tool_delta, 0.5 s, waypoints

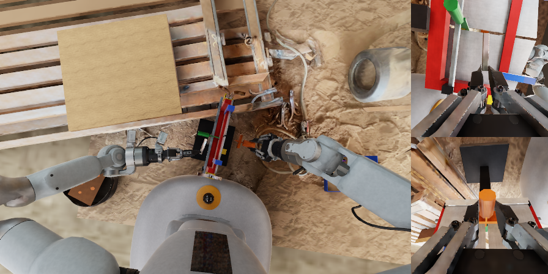R 163 881 45, -45 88 14, -29 0 -96, 22. L -23 864 17, 99 12 6, 11 -99 11, 9. Camera 1233, 0 100 8, 100 0 0

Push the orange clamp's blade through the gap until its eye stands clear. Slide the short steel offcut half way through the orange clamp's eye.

R474503505498500497478 L494503525499501499491
